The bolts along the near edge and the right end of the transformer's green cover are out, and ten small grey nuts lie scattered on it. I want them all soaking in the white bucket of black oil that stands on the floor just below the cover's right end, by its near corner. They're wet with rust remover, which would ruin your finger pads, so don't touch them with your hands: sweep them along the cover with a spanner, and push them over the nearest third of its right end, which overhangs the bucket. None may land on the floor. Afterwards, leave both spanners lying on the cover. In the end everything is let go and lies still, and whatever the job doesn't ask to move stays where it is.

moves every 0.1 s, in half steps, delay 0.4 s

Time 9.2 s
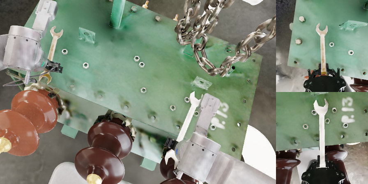C571 R566710279511597523590500456016e623630220 L470709334503597526599500486015e403623278

R484496502500472500490e502476514 L502512486500496500490
R490496502500480500490e502474516 L506510488
R494492506502482498490 L504506492
R490494504502476500490 L502502496
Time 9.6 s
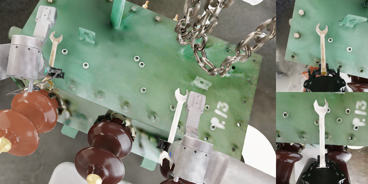C571 R560710279507597525596500473016e623627225 L471709329502596526600500491015e402623277

R490496502502478500490 L502502496
R498496500502484498490 L502502498
R500502500500490500490e502482508
R500506502e500484510
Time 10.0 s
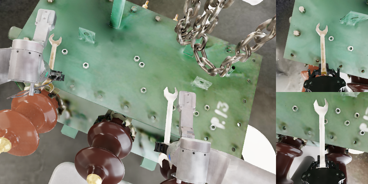C571 R558710279504597525599500486016e623624226 L471710328502596526600500492015e402623277

R504504508
R500500506
hold
R498496502
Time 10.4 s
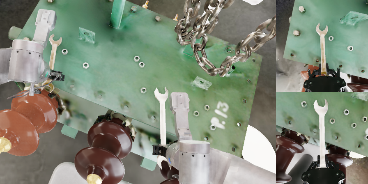C571 R556710278500597525600501499016e624622227 L472710328502596526600500492015e402623277

R498496502
R498498502
R500498502
hold
R500496502
R500496502
R500498502
hold
R500498502
R500498502
R500506504 L502510502
R500516504 L502518506
R504514502 L506516502
R510508500 L510510498
R524502503 L526504493
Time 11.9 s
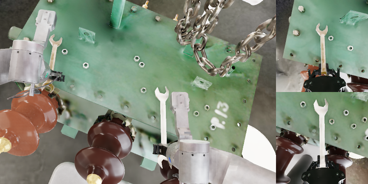C571 R557711279500597526600500499016e623621227 L472711328502596526600500492015e403624277

R538502505 L536502489498498502490
R544500509 L554502485498496500490
R546498507 L564498486
R544498505502500498490 L570498484500496498490
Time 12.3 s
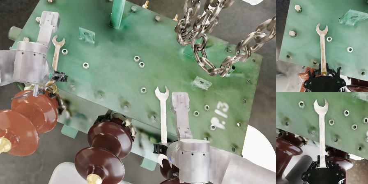C571 R558713279500597526600501499016e624621227 L474713328502596526600500492015e405625279

R546498505 L570498486500494500490
R544500503500498500490 L570498488500496500490
R546500503 L570496488500496498490
R546498499 L568496492
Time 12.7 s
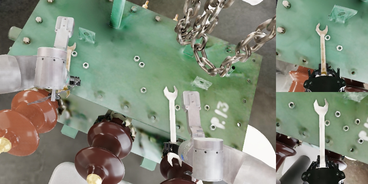C571 R565714280499597525600501499016e626619223 L483714325501597526600500494015e411629283

R546498497 L570496494
R544498493500504498490 L568496500502508500490
R542498491500508498490 L566496506502514500490
R532498489500512500490 L558498515500520500490
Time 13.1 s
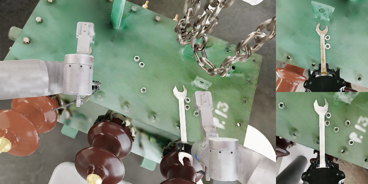C571 R574714281499597526600501501016e629616217 L498714322500597525600500499015e423634288

R526498487500518500490 L552498519500524500490
R520500488500522500490 L539498521502530500490
R514500488500522500490 L533498521502534500490
R510500490498520500490 L522498519500534502490
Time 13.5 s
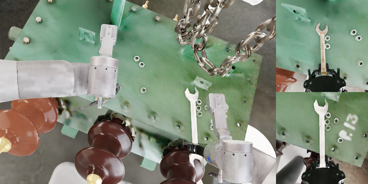C571 R582714279501597526600500497016e631614212 L512713322502597525600500491015e433636292

R510500490498520500490 L518496518500536500490
R512500492500522500490 L510496514502536500490
R512500488500522500490 L504496510502534500490
R512500488500516500490 L502498508500534500490
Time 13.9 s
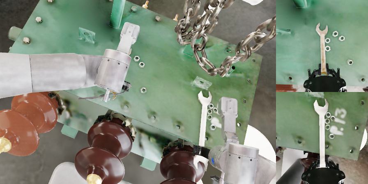C571 R585713277504596526599500483016e632614209 L519714325508597524596500472015e438635293

R510500490500512500490 L502498508502534502490
R506500494500506500490 L502498504502534502490
Re500508490 L506496496500536500490
Re500508492 L506496492500534500490
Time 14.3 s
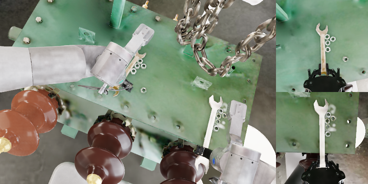C571 R588713275509597525594500467016e632615208 L523714327515597521582499443015e439632295

R500502494 L508498486500534500490
R500500496 L511498472500532500490
L513498462502528500490e506468512
L513498458502518500490e508466512
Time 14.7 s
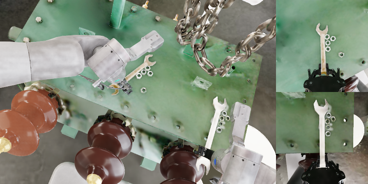C571 R589713275510596525593500464016e632615207 L525713326520597516564499423015e439630296

L507496468502510502490
L507496478500506502490
L506496484
L506496482
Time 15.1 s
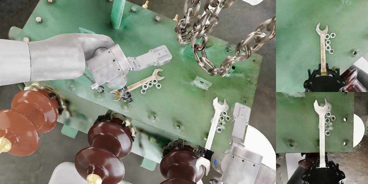C571 R589714274509597524593500464016e632616206 L527714320524596512547499412015e439627297

L504492488e504474508
L502488496e504468508
L498482510
L500484506
